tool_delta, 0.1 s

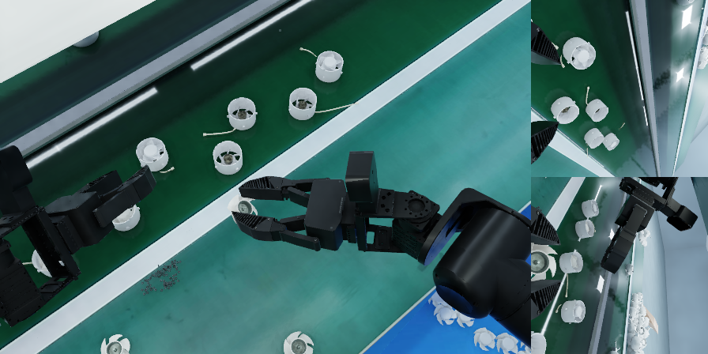R -30 638 274, -96 21 20, 22 11 97, 37. L -196 644 322, 40 49 78, 86 -50 -12, 61. Camera 768, 0 89 45, 100 0 0

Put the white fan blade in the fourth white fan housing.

R536525479509527503493 L513527501483506475501
